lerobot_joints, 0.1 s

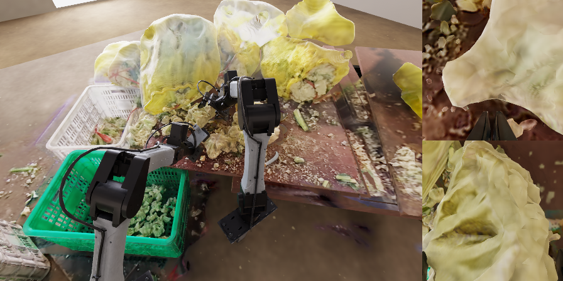R joints -27 115 80 -29 -34 26, 455 -358 413, 59 33 -74, -48 -59 -65, 97. L joints -49 132 86 1 18 24, 338 -240 349, 21 -71 -68, -98 -20 -9, 6. Camera -111 7 1042, 52 -35 -78, -55 -83 1
{"right_j1.pos": -27.4, "right_j2.pos": 115.3, "right_j3.pos": 80.3, "right_j4.pos": -28.6, "right_j5.pos": -34.4, "right_j6.pos": 25.6, "right_grip.pos": 99, "left_j1.pos": -49.3, "left_j2.pos": 132.1, "left_j3.pos": 86.1, "left_j4.pos": 1.1, "left_j5.pos": 17.6, "left_j6.pos": 24.4, "left_grip.pos": 6}

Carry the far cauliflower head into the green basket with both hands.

{"right_j1.pos": -27.4, "right_j2.pos": 115.3, "right_j3.pos": 80.3, "right_j4.pos": -28.6, "right_j5.pos": -34.5, "right_j6.pos": 25.6, "right_grip.pos": 100, "left_j1.pos": -47.9, "left_j2.pos": 127.3, "left_j3.pos": 84.2, "left_j4.pos": -3.4, "left_j5.pos": 19.8, "left_j6.pos": 24.8, "left_grip.pos": 47}
